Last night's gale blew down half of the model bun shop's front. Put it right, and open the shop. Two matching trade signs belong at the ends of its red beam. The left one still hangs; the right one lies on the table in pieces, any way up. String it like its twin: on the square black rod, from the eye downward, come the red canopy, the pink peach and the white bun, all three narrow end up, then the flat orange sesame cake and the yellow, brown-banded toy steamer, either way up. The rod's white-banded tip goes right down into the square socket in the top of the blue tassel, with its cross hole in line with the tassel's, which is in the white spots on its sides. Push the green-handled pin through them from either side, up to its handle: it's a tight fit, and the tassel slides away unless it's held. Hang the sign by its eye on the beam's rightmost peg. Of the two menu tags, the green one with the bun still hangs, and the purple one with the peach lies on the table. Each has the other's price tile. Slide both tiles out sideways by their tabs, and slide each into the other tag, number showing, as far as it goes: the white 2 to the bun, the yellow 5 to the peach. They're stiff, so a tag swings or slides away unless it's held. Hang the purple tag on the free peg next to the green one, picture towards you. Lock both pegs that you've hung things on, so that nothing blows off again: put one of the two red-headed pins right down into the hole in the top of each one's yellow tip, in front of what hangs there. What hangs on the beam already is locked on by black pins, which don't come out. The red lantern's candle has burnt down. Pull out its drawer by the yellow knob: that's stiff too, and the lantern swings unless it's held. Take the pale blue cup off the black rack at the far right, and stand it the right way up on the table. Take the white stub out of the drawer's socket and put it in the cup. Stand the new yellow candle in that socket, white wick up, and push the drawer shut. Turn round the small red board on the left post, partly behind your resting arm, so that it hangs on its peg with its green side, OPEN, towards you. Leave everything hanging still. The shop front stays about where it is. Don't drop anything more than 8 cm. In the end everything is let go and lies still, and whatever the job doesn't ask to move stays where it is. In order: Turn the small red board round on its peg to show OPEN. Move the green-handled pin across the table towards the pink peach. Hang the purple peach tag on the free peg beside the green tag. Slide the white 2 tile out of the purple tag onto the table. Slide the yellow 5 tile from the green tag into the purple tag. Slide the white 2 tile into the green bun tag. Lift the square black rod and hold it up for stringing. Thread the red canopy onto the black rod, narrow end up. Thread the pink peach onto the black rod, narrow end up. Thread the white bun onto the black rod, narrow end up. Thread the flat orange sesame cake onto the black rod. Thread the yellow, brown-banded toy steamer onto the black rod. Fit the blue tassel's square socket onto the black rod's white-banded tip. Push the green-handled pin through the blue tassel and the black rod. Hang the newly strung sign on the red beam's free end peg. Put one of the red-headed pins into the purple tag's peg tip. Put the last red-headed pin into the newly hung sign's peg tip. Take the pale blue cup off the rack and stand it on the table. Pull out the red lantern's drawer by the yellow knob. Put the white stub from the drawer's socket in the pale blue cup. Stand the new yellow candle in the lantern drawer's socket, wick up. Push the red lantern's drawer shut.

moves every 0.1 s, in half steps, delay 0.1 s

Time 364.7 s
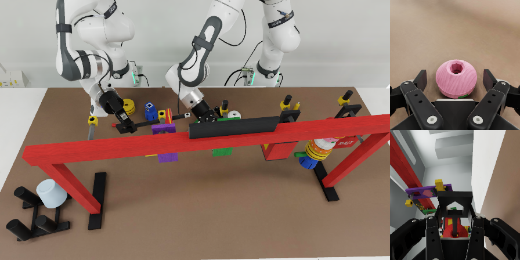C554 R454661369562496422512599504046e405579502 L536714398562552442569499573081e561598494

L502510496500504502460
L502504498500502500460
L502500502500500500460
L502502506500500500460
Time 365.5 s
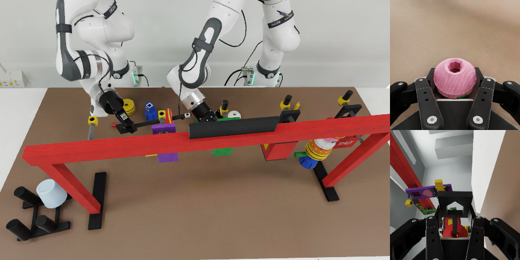C554 R454661369562496422512599504046e405579502 L536716397561552441570499571057e560598494

L498438500502504492490
L492402492507512470490
L486372484511522452490
L475346471518530424490
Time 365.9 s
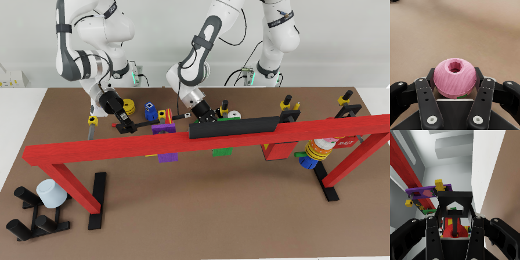C554 R454661369562496422512599504046e405579502 L536711396563549439572494569057e561597495

L465338463522536407490
L461336459527534391490
L457340455529528381490
L455348453529518375490
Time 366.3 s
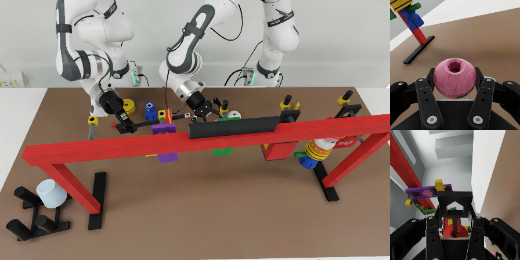C554 R454661369562496422512599504046e405579502 L532686391567523430569447549057e560598498

L453352451529510371490e448548487
L451358451527500373490e444554483
L451362453525492375490
L449384459521486394490
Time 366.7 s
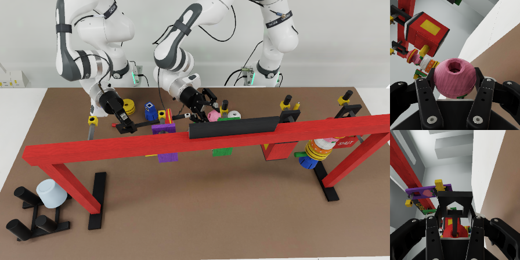C554 R454661369562496422512599504046e405579502 L526667385566493425531412536057e555601498

L449402463516482410490
L451432471510482438490
L451454477505484460490
L458472485501488478490
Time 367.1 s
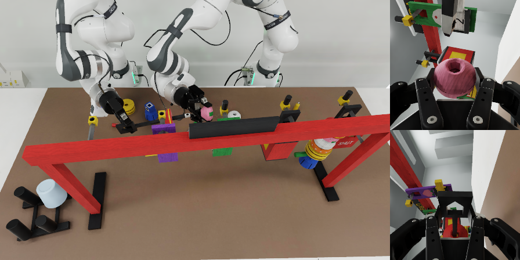C554 R454661369562496422512599504046e405579502 L519655380561472426491405528057e550607497

L468478489498490486490
L482480492498490490490
L492480494498490492490
L498480494498490494490
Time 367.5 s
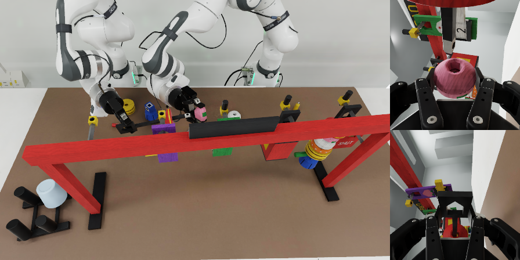C554 R454661369562496422512599504046e405579502 L514655379560469426485405528057e547610497

L500480496498490494490
L502480496498490496490
L500486496498492496490
L500494496
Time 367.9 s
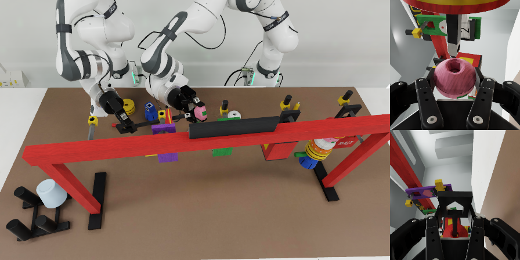C554 R454661369562496422512599504046e405579502 L514652378562467428483406528057e546611496

hold
L498504502
L498502504
hold
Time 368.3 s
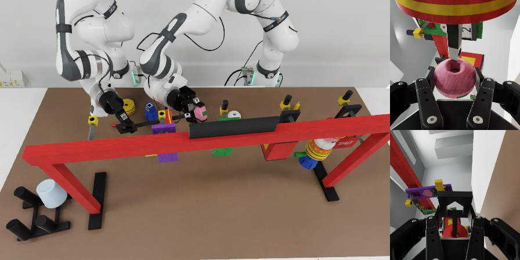C554 R454661369562496422512599504046e405579502 L514652378562466429481406528057e545613495

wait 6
L500500498
L496500498
L492500496500498498490
L488500494
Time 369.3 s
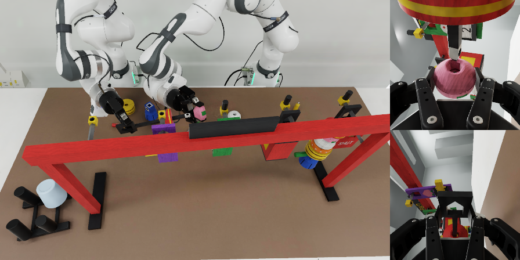C554 R454661369562496422512599504046e405579502 L514652378562466429481406528057e545613495

L486502494
L484506494
L482510494
L480512494
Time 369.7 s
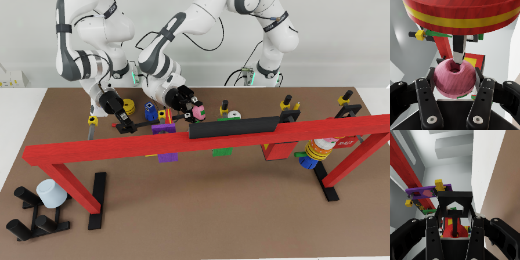C554 R454661369562496422512599504046e405579502 L513651378562466429481406528057e545613495

L480512494
L482510494
L484510496
L486510496
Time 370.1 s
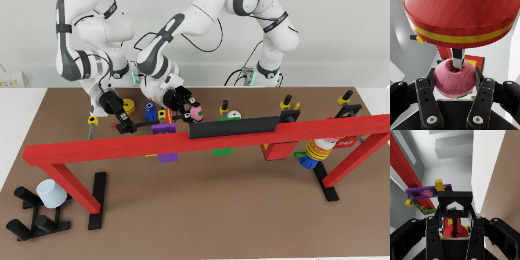C554 R454661369562496422512599504046e405579502 L511652377562466429481406528057e544615494

L490510498
L492508498
L494508500
L494508500
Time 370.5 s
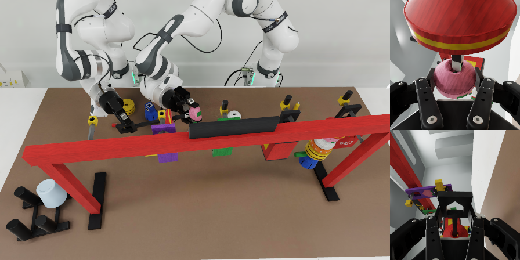C554 R454661369562496422512599504046e405579502 L510652377562466429480406528057e543616494

L494508500
L496508500
L496506500
L498504500
hold
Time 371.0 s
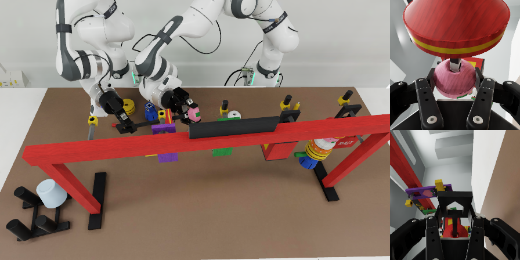C554 R454661368562496422512599504046e405579502 L509652377562465430480406529057e543617494

L504502500
L506502500
L506500500
L504500502
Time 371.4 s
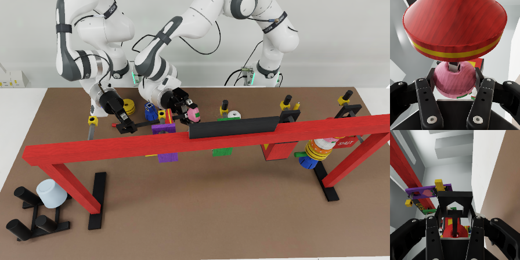C554 R454661369562496422512599504046e405579502 L509653376563465430480406528057e542617494

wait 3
L490500500
L480502498
L458504493500498500490
L440508491
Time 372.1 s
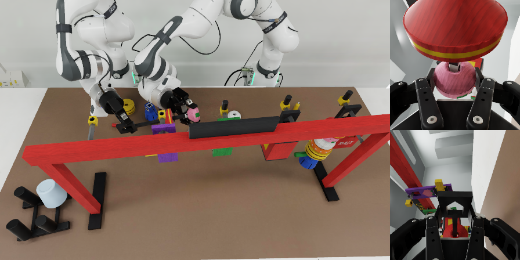C554 R454661369562496422512599504046e405579502 L508653377563466430480406528057e542618494

L436510488498496500490
L440510489
L458508491
L474506491
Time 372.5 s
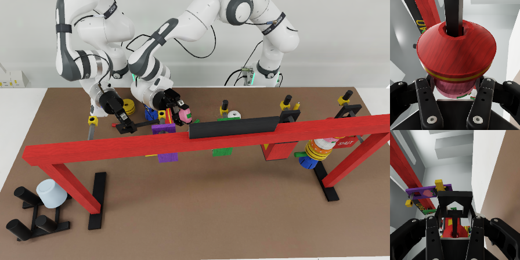C554 R454661368562496422512599504046e405579502 L500654376564466431480406527057e539624492

L486504494
L494502494
L496500496500498500518
L496502498500498500518
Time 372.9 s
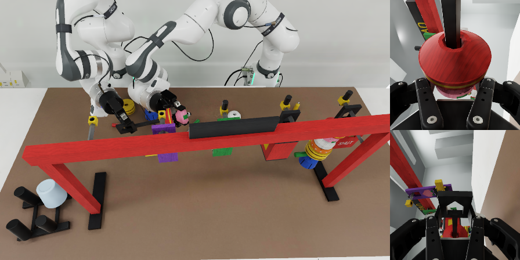C554 R454661368562496422512599504046e405579502 L499654375564466431480406528057e537627491

L496502498500498500518
L496502498498500500514
L494506504
L490508510
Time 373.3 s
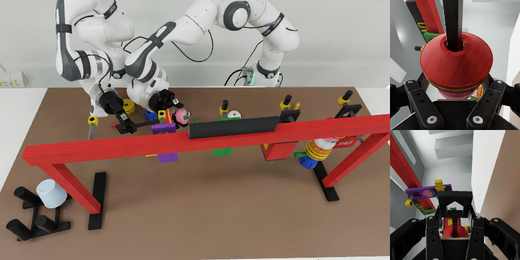C554 R454661368562496422512599504046e405579502 L499654375565466432480406528075e537628491

L479512522
L469516533
L465524547500502504500
L465530559498504506500
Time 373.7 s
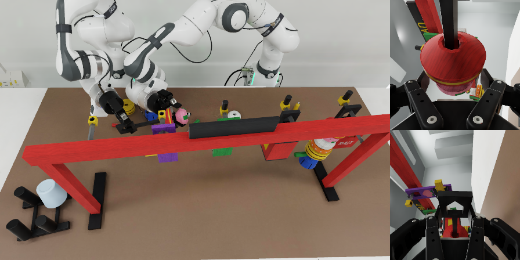C554 R454661368562496422512599504046e405579502 L496656377565466432480406528075e536630491

L488542572494510520500
L514552578489518536500
L558568587485526558510
L596576596482532572510
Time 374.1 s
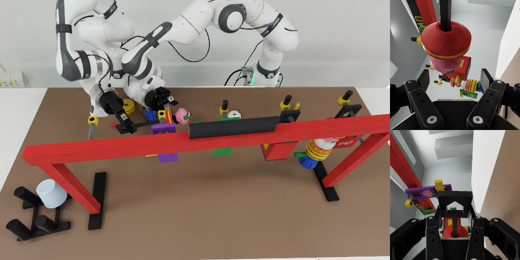C554 R454661368562496422512599504046e405579502 L493666388566472430495406533075e536628495

L626580603484534584509
L641582607488536592500
L653586612490534598500
L657588616492530600500
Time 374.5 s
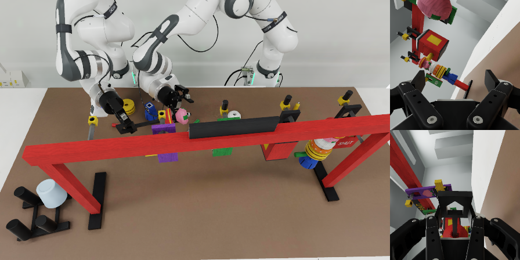C554 R454661368562496422512599504046e405579502 L505678399564487424532415541084e542616500

L659592620494524602500
L659596622495518604500
L657598624495512604500
L657598626497506606500
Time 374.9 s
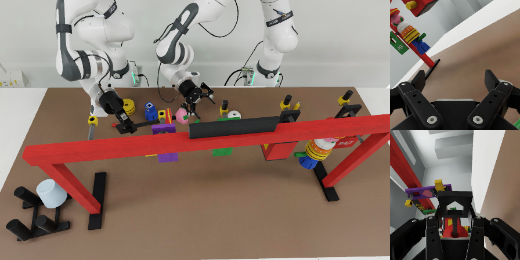C554 R454661368562496422512599504046e405579502 L526693414555514418575449542084e561596505

L645590620500502598500
L631582613502500590500
L602560592502500570500
L578542572503502554500
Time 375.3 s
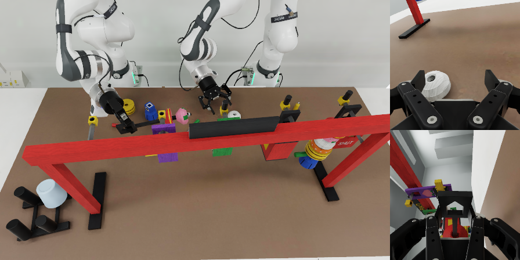C554 R454661369562496422512599504046e405579502 L542705426548532418588482545084e575587506

L551524547503504536500
L531514533503506524500
L521508523504506516500
L518508518504506512500
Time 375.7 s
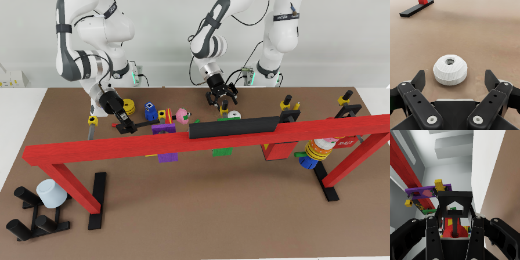C554 R454661369562496422512599504046e405579502 L547709431544539419589496546084e583584507

L518508516504506510500
L518508516504506510500
L520504516504506508500
L518500514502504506500
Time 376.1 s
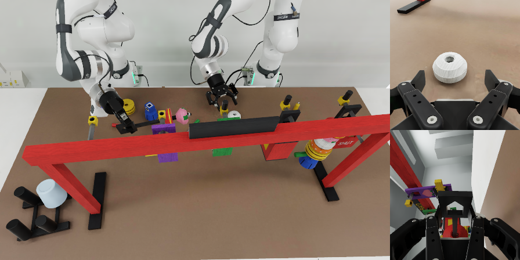C554 R454661369562496422512599504046e405579502 L548710432542540418589498545084e584583507

L514498510
L508498506
L500498502
hold
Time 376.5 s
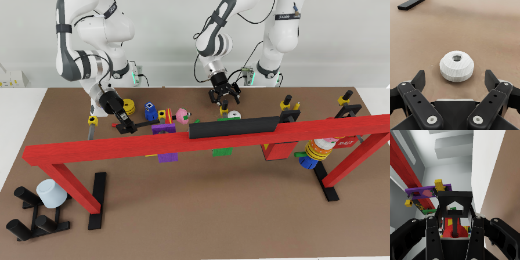C554 R454661369562496422512599504046e405579502 L550709433539542418590500543084e589582508

L494502498
L496502498
L496502498
L496502496
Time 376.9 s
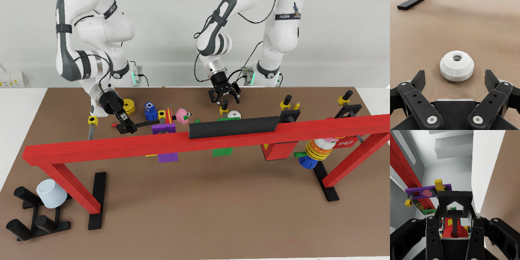C554 R454661369562496422512599504046e405579502 L550709434539543418590500543084e589582508

L498502496
L498502496
L498502496
L496502496
L500504492
L504506488
L509512478
L511518470
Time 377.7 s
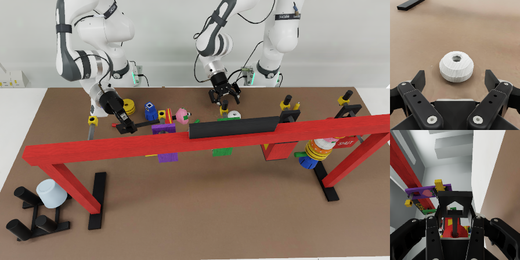C554 R454661369562496422512599504046e405579502 L550709433539542418590500543084e589582508

L515524460
L517532454
L519532456
L517530460
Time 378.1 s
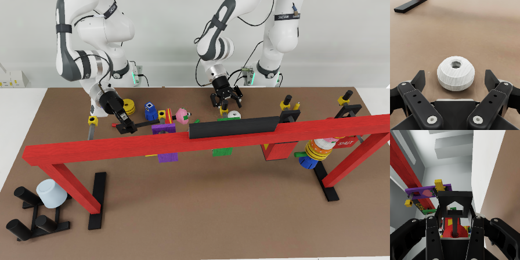C554 R454661369562496422512599504046e405579502 L552711428539541417591499543084e586583506

L513524470
L506520480
L502518488
L500518494
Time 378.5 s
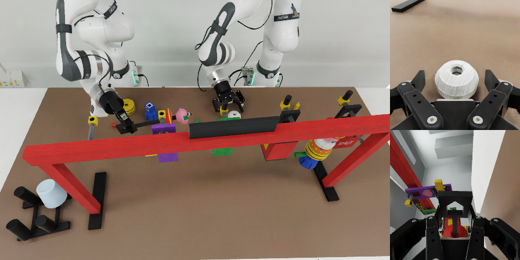C554 R454661369562496422512599504046e405579502 L554714424540540418590499543084e584584505

L500516496
L500514496
L500512496
L500510496
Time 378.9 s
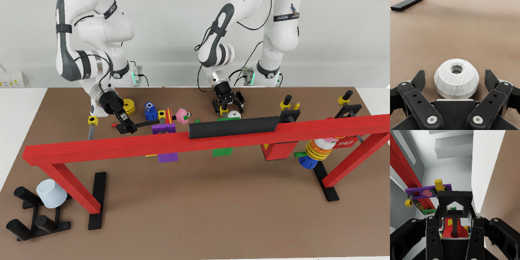C554 R454661369562496422512599504046e405579502 L554715423540541418590499543084e583584504

L500508496502498502460
L500506496502498500460
L498502498502500500460
L498502502500500500460
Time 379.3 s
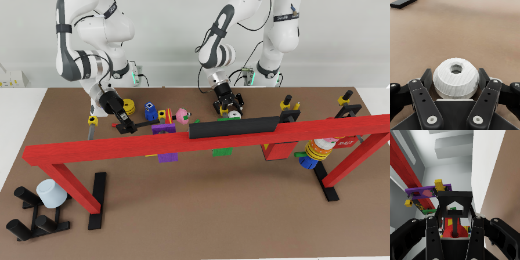C554 R454661369562496422512599504046e405579502 L554715422540542418590500544061e582584504

L502502504500500498460
L502502504500500498460
L500492506500500498460
L500482506
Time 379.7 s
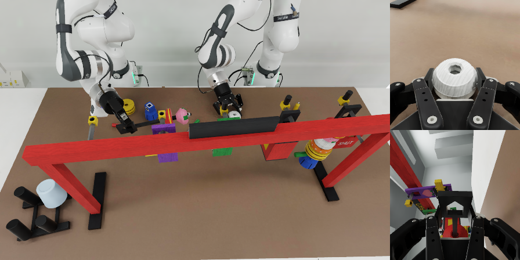C554 R454661369562496422512599504046e405579502 L554715422540542418590500544061e582585504

L498464502500502496490
L498446500500502492490
L486416484501506476490
L479388469501508462490
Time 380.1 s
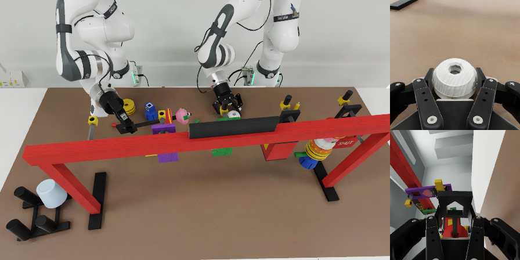C554 R454661369562496422512599504046e405579502 L553714422540541418591498542061e582584504

L461366449502510438490
L450356435502510420490
L440354425504508404490
L434360418507504394490
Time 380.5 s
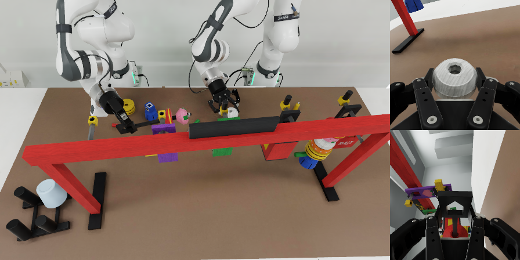C554 R454661369562496422512599504046e405579502 L547697413543527414589470535061e583584504

L428370414507498388490
L424376410507494384490
L418376406505490384490
L418374402505484384490
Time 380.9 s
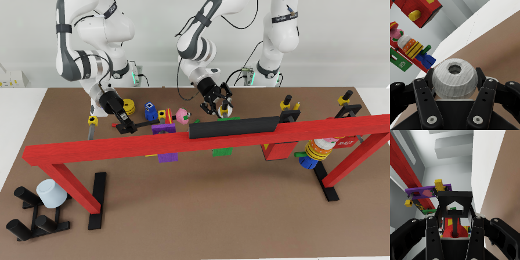C554 R454661369562496422512599504046e405579502 L537678400550506414560426530061e574588503

L422374402505478388490e403568462
L424374404507472394490e413570460
L430392418504472412490
L434408432504472430490
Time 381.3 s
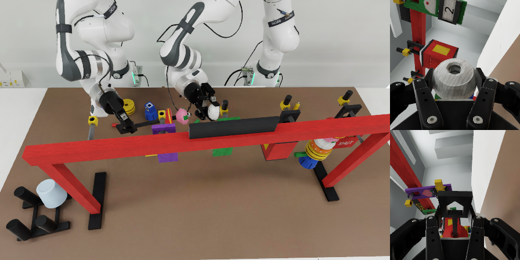C554 R454661369562496422512599504046e405579502 L524662386552480417510405529061e560597498

L441434457499478454490
L447450475497484472490
L460460489496490484490
L472462495496492490490
